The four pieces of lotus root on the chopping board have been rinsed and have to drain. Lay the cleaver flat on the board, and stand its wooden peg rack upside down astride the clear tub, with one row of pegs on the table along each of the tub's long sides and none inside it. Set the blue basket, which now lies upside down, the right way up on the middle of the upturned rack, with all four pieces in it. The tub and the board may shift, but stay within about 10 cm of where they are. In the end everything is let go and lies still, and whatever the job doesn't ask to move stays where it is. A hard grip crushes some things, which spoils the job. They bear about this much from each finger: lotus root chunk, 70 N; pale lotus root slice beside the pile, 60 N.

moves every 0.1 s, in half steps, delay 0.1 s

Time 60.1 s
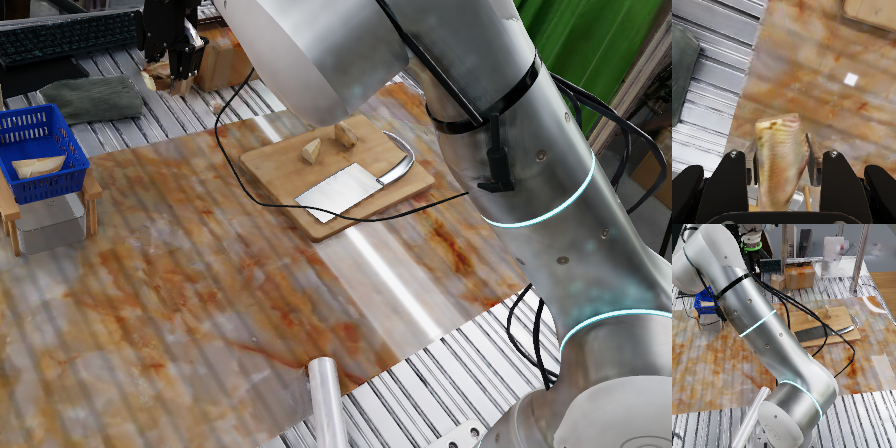C545 R463657466500600499419500559035e514552352

R371486407502522501490
R374492401500524500490
R379494402500524500490
R391498413502520501490
R399502418502516501490
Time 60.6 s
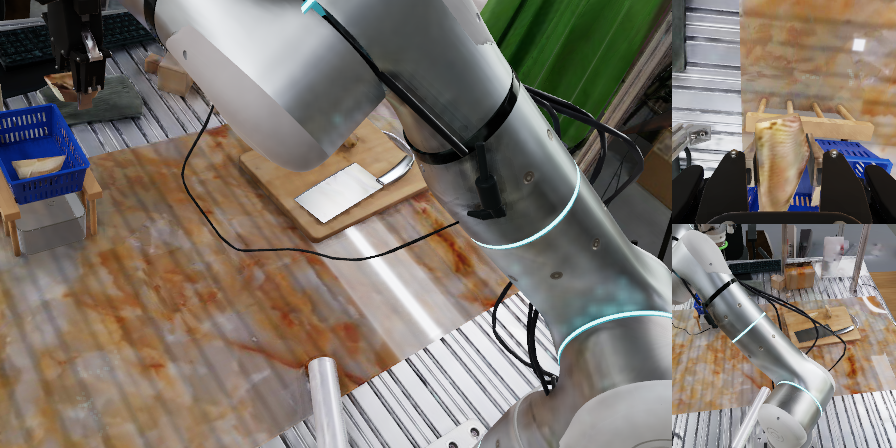C545 R435655444499600499438500578035e509555343

R432530441500510500490
R458554465500504500490
R487572486
R502576492
R507564495
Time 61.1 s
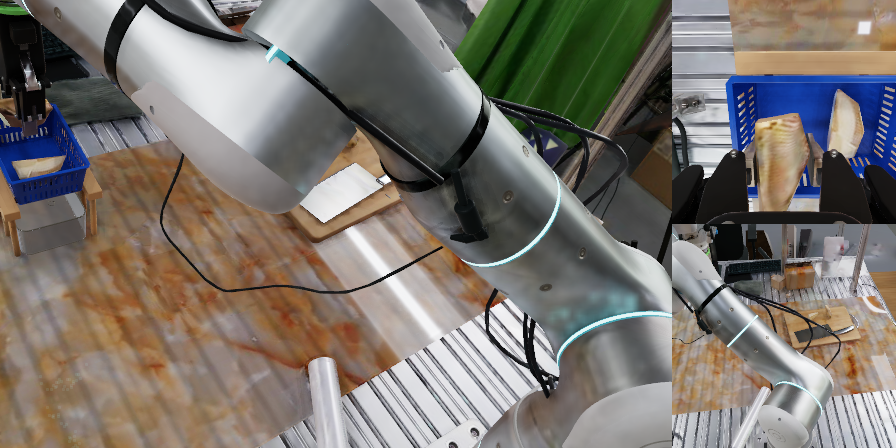C545 R422664434498600500444499583035e505560339

R506550494
R502528497499500497514
R502512497500498500510
R499502497500498500510
R501500498500500500505
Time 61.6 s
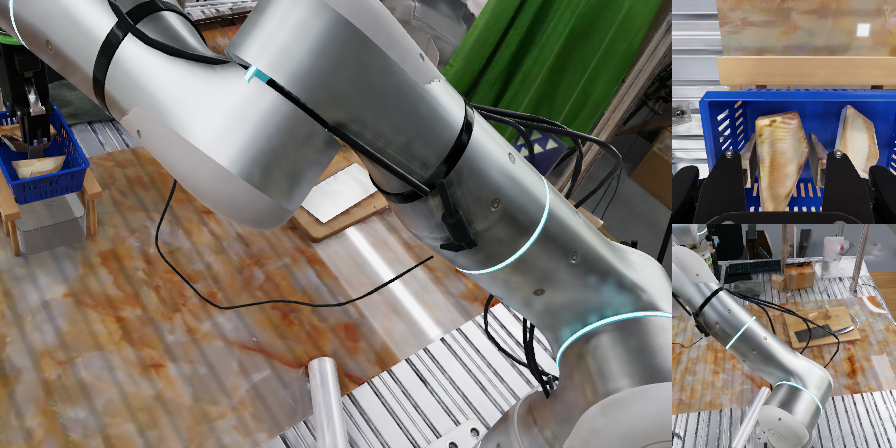C545 R423672434499600500443500582043e503564338

hold
hold
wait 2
R498484499
R498470499
R503440504500502500500
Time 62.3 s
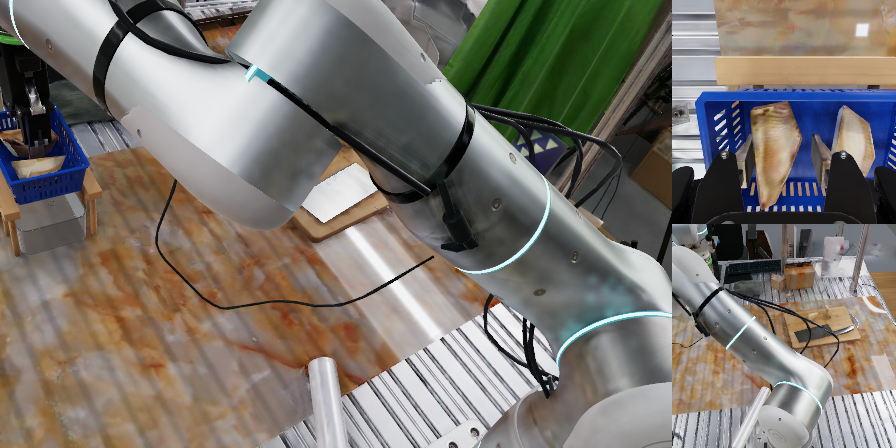C545 R424671433499600499443500582044e503563338

R506418510
R528428536501512503500
R550450558501520503500
R588476580500530500500
R612488595501536498500
